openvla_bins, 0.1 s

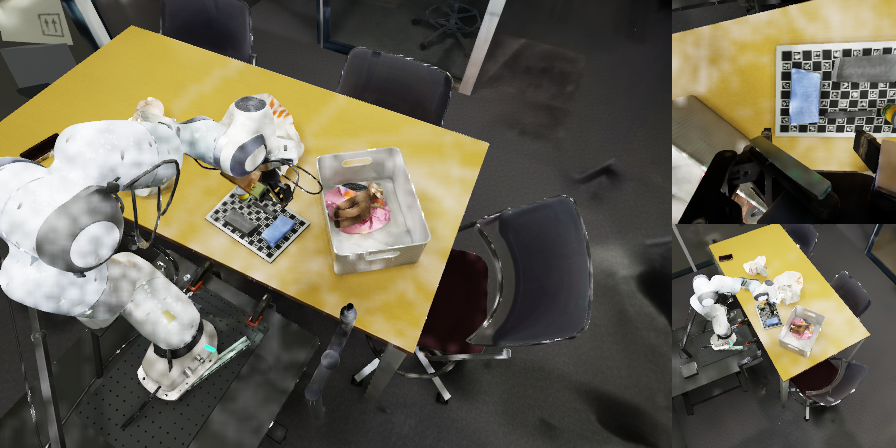R -183 -74 1129, 1 55 84, -78 -52 35, 80. Camera 1123, 2 -54 -84

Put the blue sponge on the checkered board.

128 128 128 127 128 128 247
